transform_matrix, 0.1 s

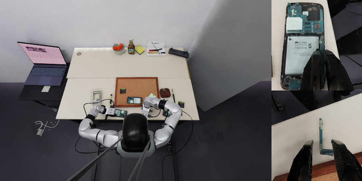R 220 -71 46, -21 6 -98, 31 95 -1, 27. L 200 177 18, -11 -65 -75, -99 15 2, 5. Camera -46 -2 1002, 44 1 -90, 1 -100 -1
right matrix: -0.928 0.308 -0.212 0.220 0.303 0.951 0.057 -0.071 0.219 -0.011 -0.976 0.046; gripper: 0.027
left matrix: -0.101 -0.988 -0.115 0.200 -0.743 0.152 -0.652 0.177 0.662 0.019 -0.749 0.018; gripper: 0.005

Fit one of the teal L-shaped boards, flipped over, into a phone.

right matrix: -0.927 0.309 -0.210 0.220 0.304 0.951 0.058 -0.071 0.218 -0.011 -0.976 0.046; gripper: 0.028
left matrix: -0.104 -0.988 -0.118 0.199 -0.741 0.156 -0.653 0.175 0.663 0.019 -0.748 0.018; gripper: 0.000
